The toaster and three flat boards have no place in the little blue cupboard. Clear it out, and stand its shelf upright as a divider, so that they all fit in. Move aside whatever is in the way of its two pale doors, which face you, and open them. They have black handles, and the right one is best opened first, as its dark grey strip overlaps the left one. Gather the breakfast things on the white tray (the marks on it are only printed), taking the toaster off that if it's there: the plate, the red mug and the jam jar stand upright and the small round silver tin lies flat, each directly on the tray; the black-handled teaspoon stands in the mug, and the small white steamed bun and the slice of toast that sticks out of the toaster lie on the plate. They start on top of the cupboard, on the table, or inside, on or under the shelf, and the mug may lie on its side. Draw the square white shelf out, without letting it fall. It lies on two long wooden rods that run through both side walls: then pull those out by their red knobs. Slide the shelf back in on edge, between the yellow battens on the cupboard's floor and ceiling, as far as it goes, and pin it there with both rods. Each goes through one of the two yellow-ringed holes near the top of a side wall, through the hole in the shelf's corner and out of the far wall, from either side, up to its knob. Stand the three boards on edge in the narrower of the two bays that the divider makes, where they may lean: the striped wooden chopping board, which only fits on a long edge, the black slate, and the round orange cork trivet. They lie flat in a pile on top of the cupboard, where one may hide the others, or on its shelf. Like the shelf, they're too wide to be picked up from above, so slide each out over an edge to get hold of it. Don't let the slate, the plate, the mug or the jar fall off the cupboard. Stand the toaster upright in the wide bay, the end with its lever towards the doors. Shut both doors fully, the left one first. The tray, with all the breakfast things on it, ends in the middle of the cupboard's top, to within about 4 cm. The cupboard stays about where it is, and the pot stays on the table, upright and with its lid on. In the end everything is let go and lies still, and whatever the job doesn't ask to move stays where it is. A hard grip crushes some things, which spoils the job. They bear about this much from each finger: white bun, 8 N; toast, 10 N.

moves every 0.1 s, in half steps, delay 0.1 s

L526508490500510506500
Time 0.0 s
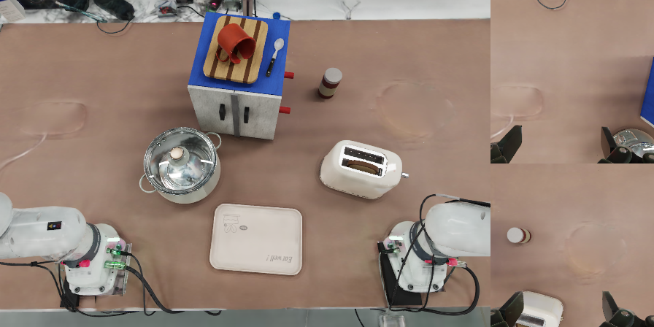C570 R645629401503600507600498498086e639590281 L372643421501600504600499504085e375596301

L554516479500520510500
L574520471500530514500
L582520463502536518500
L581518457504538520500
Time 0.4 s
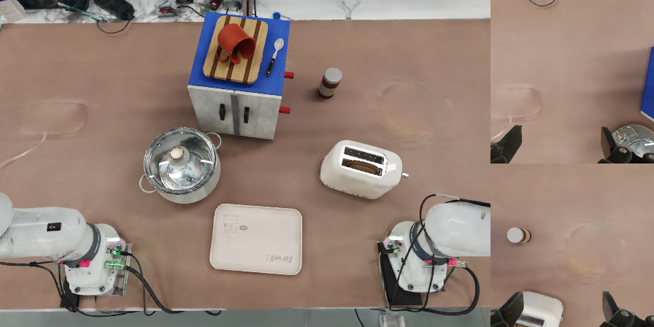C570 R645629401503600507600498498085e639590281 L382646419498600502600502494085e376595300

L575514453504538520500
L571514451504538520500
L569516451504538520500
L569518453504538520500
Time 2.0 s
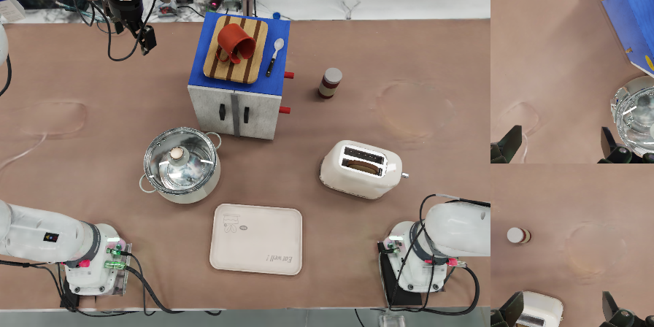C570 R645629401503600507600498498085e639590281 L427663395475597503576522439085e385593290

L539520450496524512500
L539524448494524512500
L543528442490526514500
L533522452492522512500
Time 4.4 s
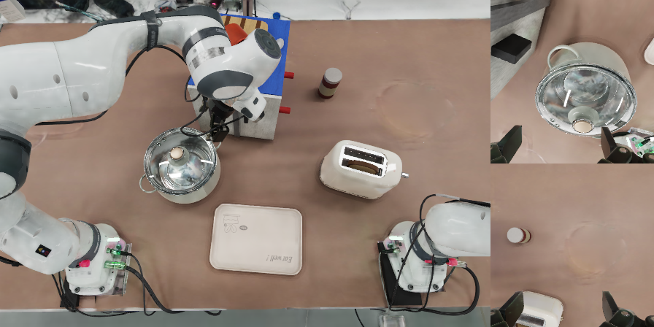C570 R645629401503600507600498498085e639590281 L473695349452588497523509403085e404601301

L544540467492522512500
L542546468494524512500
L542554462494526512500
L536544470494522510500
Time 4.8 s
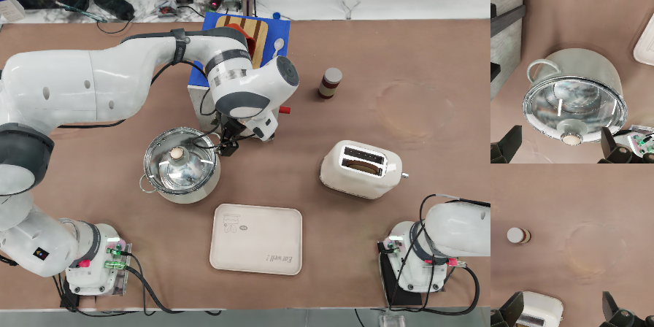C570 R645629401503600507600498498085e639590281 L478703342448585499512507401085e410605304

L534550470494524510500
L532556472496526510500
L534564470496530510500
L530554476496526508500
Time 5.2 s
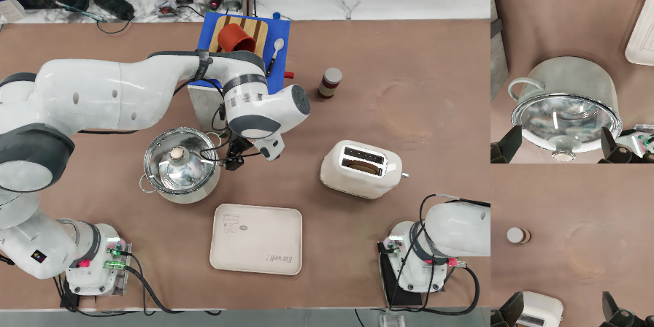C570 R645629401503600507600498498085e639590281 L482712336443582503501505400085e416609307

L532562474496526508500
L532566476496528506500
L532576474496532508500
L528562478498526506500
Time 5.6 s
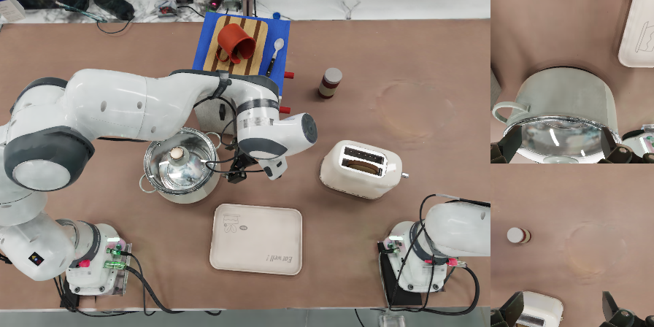C570 R645629401503600507600498498085e639590281 L485722331440580509489503401085e421614308

L526568476498526506500
L526566478498526504500
L524562482498526504500
L522556484498524504500
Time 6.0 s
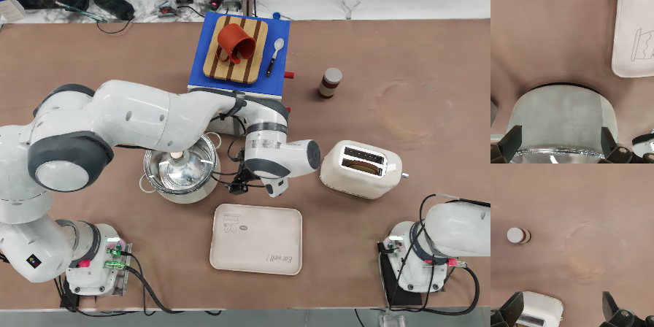C570 R645629401503600507600498498085e639590281 L487732326439577515478501403085e427619309

L518540492498518504500
L508532502498512502500
L502524510498510500500
L500522516500508498500
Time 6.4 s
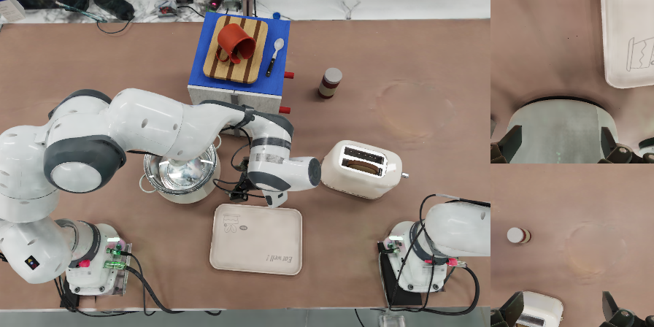C570 R645629401503600507600498498085e639590281 L487738324438576517472499404085e430622309

L500514516500506498500
L496514512500506498500
L492514512500506498500
L490516512500506498500
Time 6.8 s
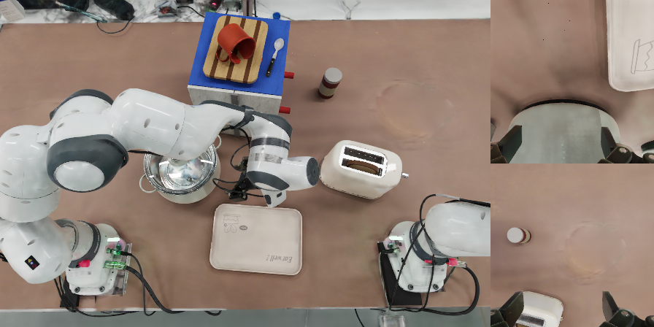C570 R645629401503600507600498498085e639590281 L487740325438576518472499404085e430623310

L488516512500506498500
L488514512500506498500
L492510512
L496506512
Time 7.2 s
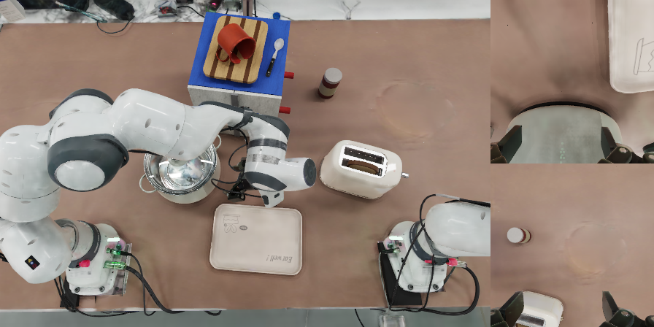C570 R645629401503600507600498498085e639590281 L485742325438576518472499404085e430623310

L498502510
L500502510
L500502510
L500502510
L498500508
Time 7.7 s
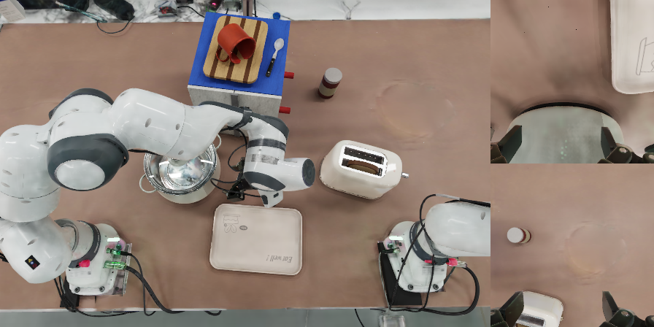C570 R645629401503600507600498498085e639590281 L485743326438576519471500404085e430623310

L498498504
L498496502
L498494500
L500494498
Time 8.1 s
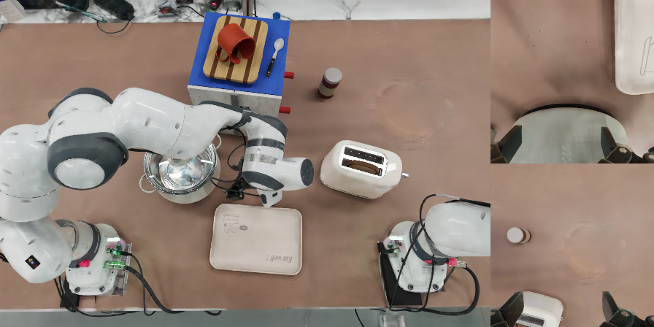C570 R645629401503600507600498498085e639590281 L485743326439577519470499405085e429623311

L500494498
L498494500
L498494502
L498496502
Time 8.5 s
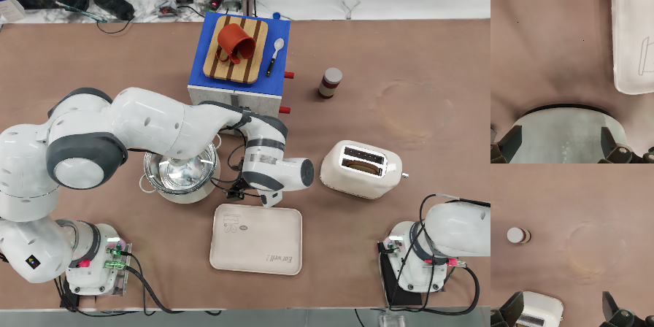C570 R645629401503600507600498498085e639590281 L485743326439577519470499405085e429622311

hold
hold
hold
hold
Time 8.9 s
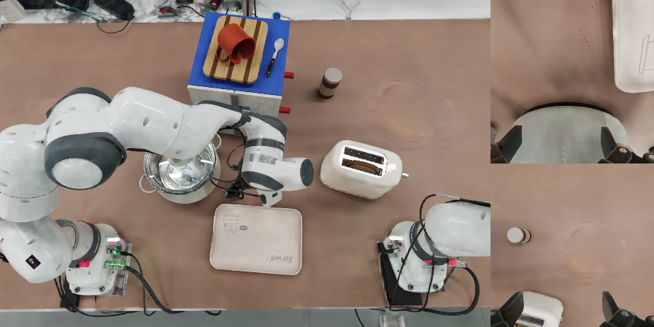C570 R645629401503600507600498498085e639590281 L485742326439577519469500405085e429622311

L490512504
L480524508
L472534510
L466540514
L464540514
L464540514
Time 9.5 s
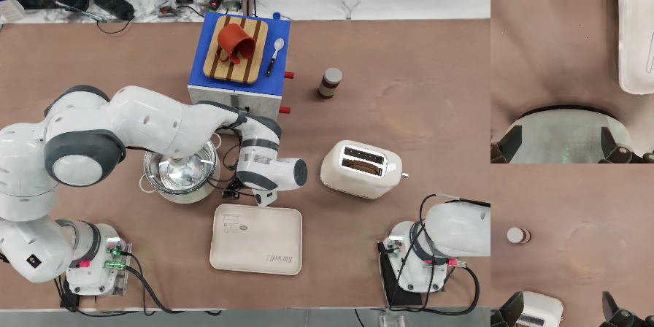C570 R645629401503600507600498498085e639590281 L480747328439577519469499405085e428622312

L470528512
L476518510
L480508508
L484502508
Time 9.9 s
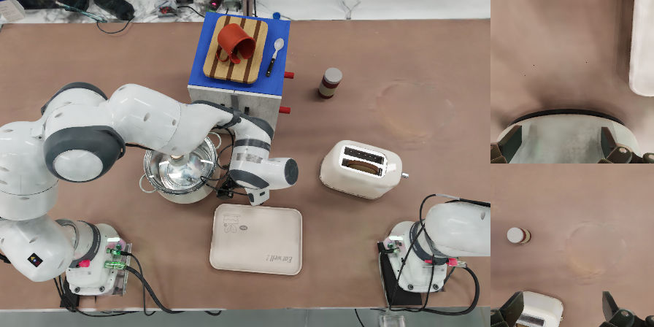C570 R645629401503600507600498498085e639590281 L476751329439577518469498405085e426622314

R492528496506498496460 L486498508
R484556492512498494460 L486498506
R476582484518496490460 L486498506
R478576474516496490464 L484498508
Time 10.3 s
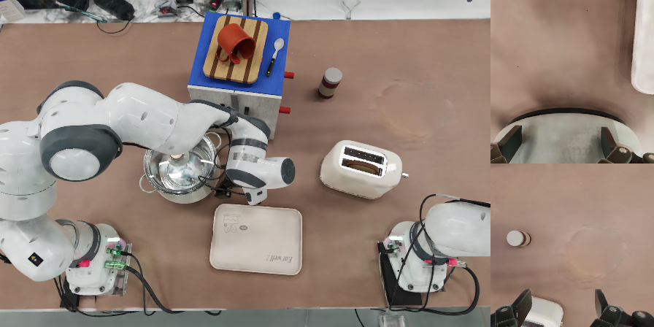C570 R643635404503599511600497499057e638589278 L475751329440578519468498405085e425621314

R470574460516498488479 L478498510
R465570454518500488491 L470498512504496502500
R459574456520502488500 L464498514504496504500
R466560460516502488500 L462500514504496504500
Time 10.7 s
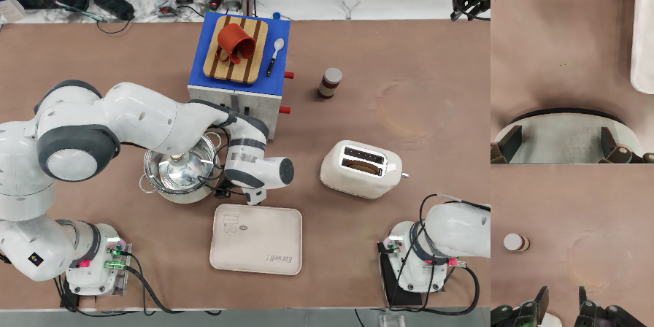C570 R637646402506598519600494501036e637590270 L474751330441578519468499405085e425620313

R456550457514502490500 L458500516504496504500
R444538457512504494500 L456500515504496504500
R432534459512506494500 L452500517504496506500
R444526463510504496500 L456500515504498506500
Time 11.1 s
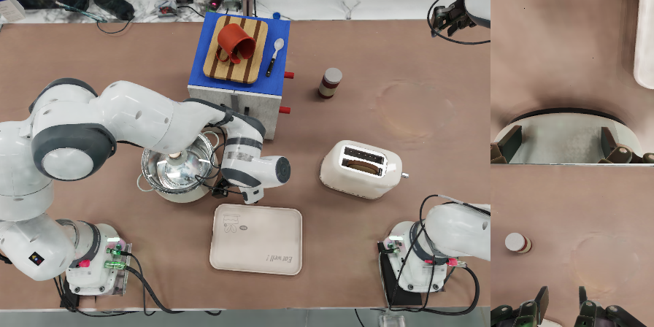C570 R629654398508597523600492500036e635590263 L472751330441578519468499405085e423619313

R440522463510506496500 L450500517504498506500
R436518463510506498500 L444500519504498504500
R426518463508506500500 L438500521504498504500
R438514467508506500500 L440500519502496504500
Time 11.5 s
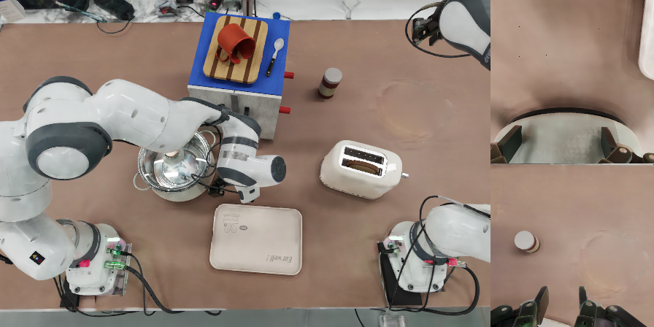C570 R618657394509596525600491499036e634591259 L468751332441578519468499405085e421617313

R434514465508506500500 L438498521502496506500
R428516465508506502500 L436500521502498506500
R418518463508508502500 L434500521502498506500
R432514467506506502500 L442498519
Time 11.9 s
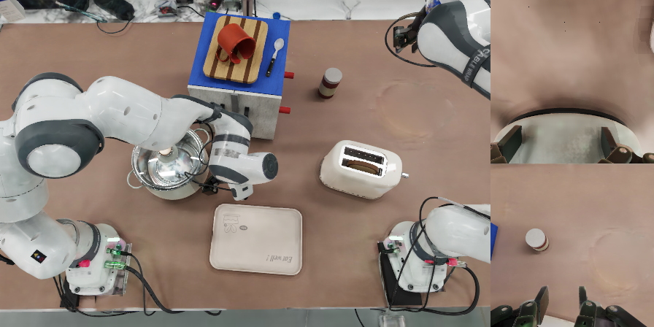C570 R607660391509596527600491497036e633592257 L463752333441578519469500405085e418615313

R430516465506506504500 L440498519
R428516465506506504500 L438498521
R418518463508508506500 L434498521
R430514467506506506500 L442498521
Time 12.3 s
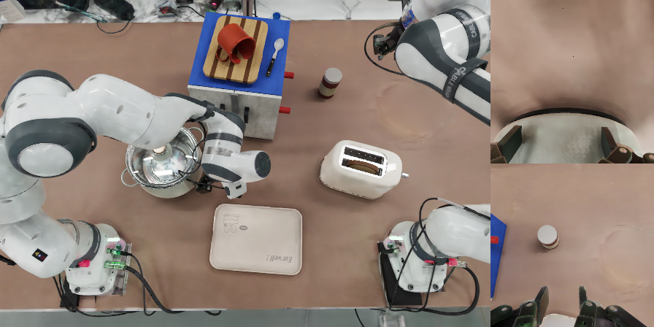C570 R596663387510595529599491495036e632592256 L458751335440578519469500405085e416613313

R428516467506506506500 L438500521
R426516467506506506500 L438500521
R416520465506508506500 L436498523
R430518469506506506500 L442498521
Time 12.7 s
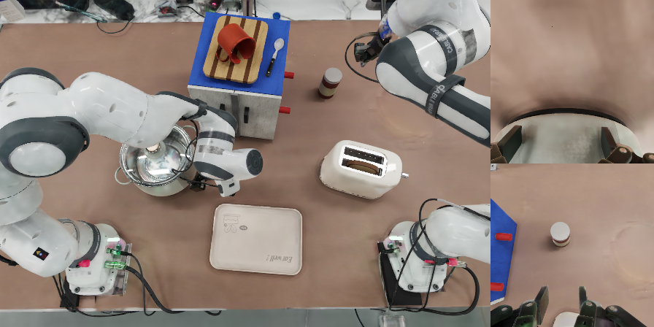C570 R585666384510595531599492493036e631592255 L452752336440578519469500405085e413611312

R426520471504506506500 L442496521
R422520473504506508500 L440496521
R412524471504506508500 L436498523
R424520477502506508500 L442496521
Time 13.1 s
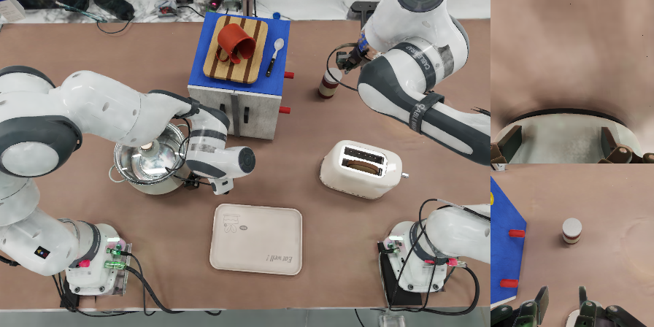C570 R574668379509594533599493491036e629593255 L447752338440578519469500405085e410609311

R422522477502506508500 L440496521
R418520479502506508500 L440496523
R406520477502506508500 L438496523
R420514483502506506500 L444496521
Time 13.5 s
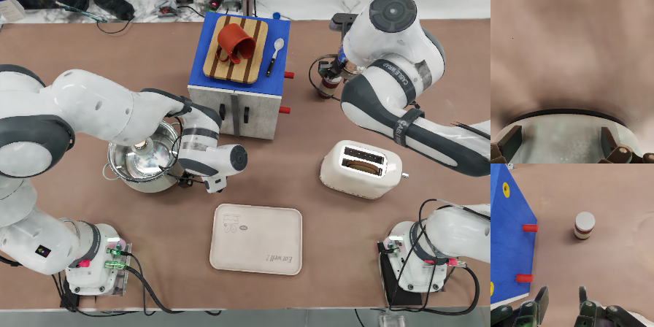C570 R563672375508594534599496489036e627593256 L442752340440578519469499405085e408607311

R418512485502506504500 L444496523
R418512489504506504500 L442494523
R412514491504506502500 L438494523
R428512497504506502500 L444494521
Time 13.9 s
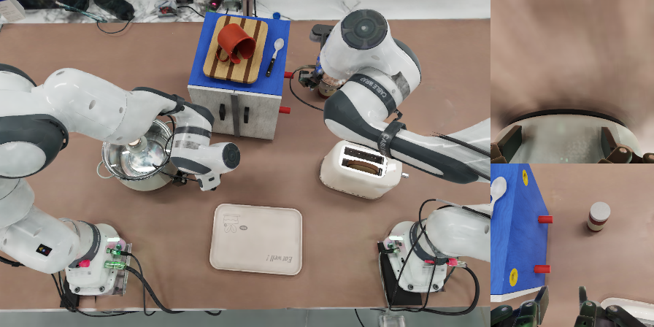C570 R551675370506594535599498487036e626592259 L437752341440578519469499405085e406605310

R424512497504506502500 L442494523
R420512497506506502500 L442494523
R410514493506506504500 L438496525
R424510495504504504500 L444494523
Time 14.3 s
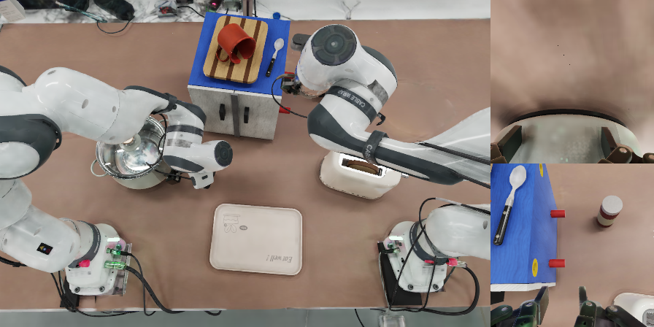C570 R540678367507593536599499485036e623592265 L431752343440578519469500405085e403604309

R422512495504504504500 L442494523
R420512497506504502500 L442494523
R410518493508504502500 L440494523
R422514491506504502500 L446494521
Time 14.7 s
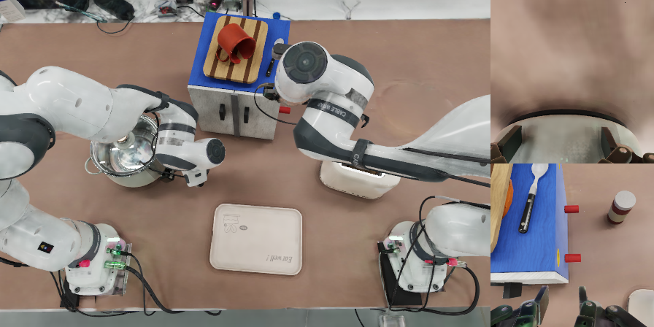C570 R528681365507591540599500484036e621592273 L426752344440578519469499405085e401603308

R422518489506502502500 L444494523
R420518491508502502500 L442494523
R412524487512500500500 L438494525
R422522485506500502500 L444494523
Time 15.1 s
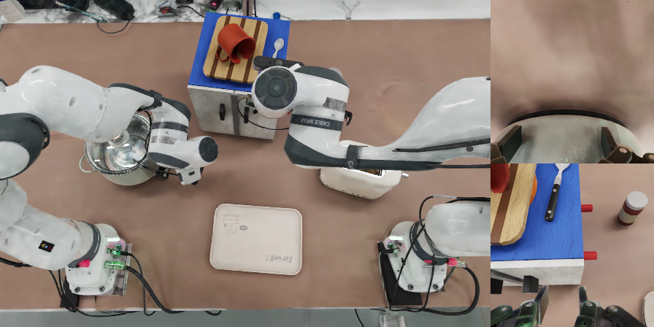C570 R518684362508588547599500484036e620593287 L421752346440578520468499405085e399601307

R418530481506500500500 L442492523
R418532485510500500500 L444492523
R420532487514500498500 L444492523
R426530487514500498500 L446492521
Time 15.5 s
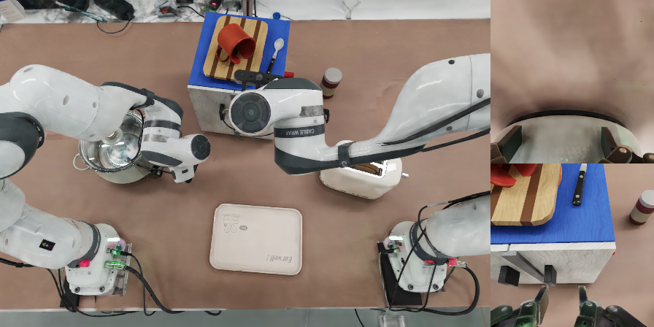C570 R507690359507586551599500486036e616598302 L416752348440578520468499405085e397600306

R450526499510500498500 L442492523
R470518512506502500500 L442492523
R484512522506504500500 L442492523
R492506524506504500500 L446492523
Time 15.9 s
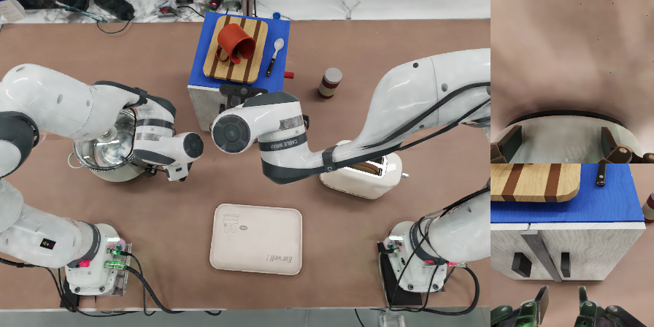C570 R502695358508584553599499487036e611602308 L411752349440577520468499405085e396600305

R492500518506502500500 L456492519
R492502514 L466492518
R492504514 L474490516
R494506516 L478490514
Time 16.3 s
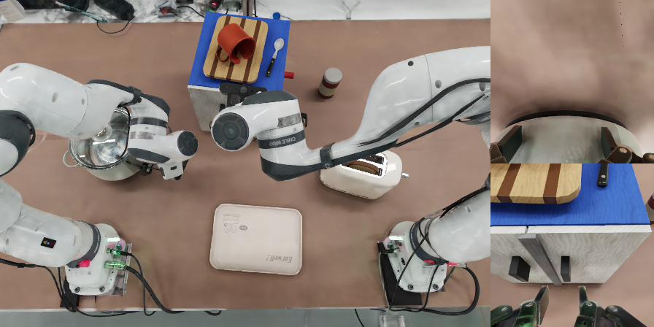C570 R502696359508584554599499487036e611603309 L408752350440578519468499405085e394599305

R494510516 L478490514
R492510516 L478490514
R490506512 L478490514
R488502508 L478490514
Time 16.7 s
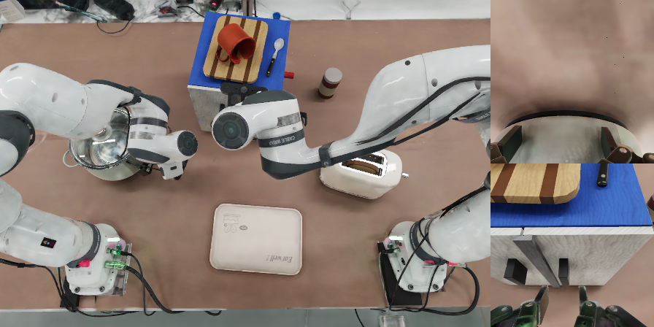C570 R503698361509584554599498486036e610604310 L408752350440578519468499405085e394599305

R488498506 L478490514
R488496506504502504500 L478490514
R490496506 L478490514
R492498504 L478490514
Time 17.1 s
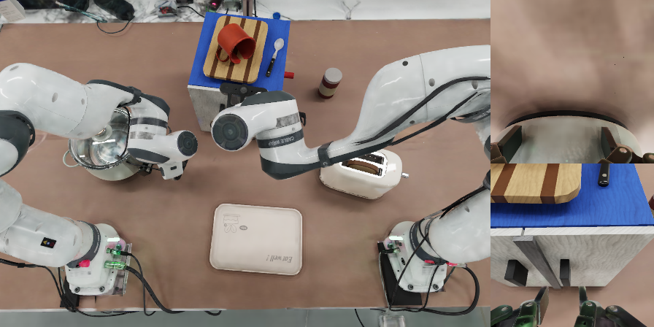C570 R502698361509583555599499486036e610604311 L408752350440578519468499405085e394599305

R496500504 L478490514
L478490514
L478490514
L478490514
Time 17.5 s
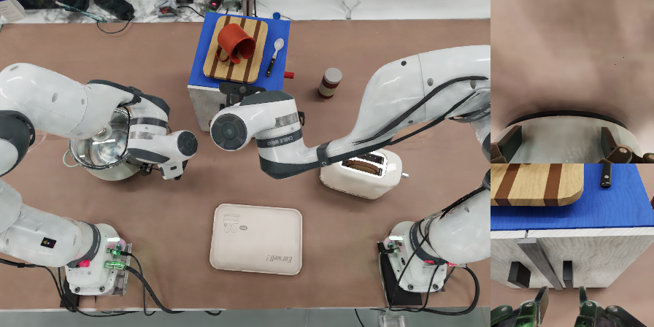C570 R501698362508583555599500485036e609605311 L408752350440578519468499405085e394599305

L478490514
L478490514
R502512508 L478490514
R504526518 L478490514
R504540526 L478490514
R506550528 L478490514
R506548524 L478490514
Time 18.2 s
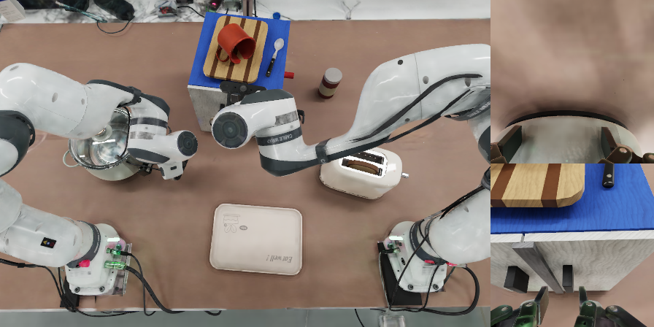C570 R502702365508583555599500485036e609606313 L408752350440578519468499405085e394599305

R504542520 L478490514
R504530514 L504476504
R502522510 L528462494
R502512506 L542454490
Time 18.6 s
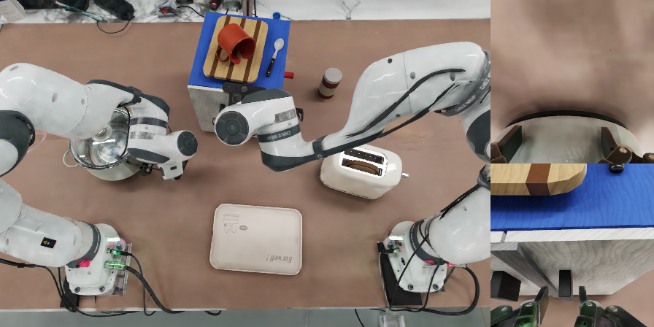C570 R502708369508583555599500485036e608608316 L408752350440578519469499405085e394599304

R502510504 L562438487506492498500
R502508504 L578428489510484492500
R502506504 L568434495508484492500
R502508504 L558434505512478486500
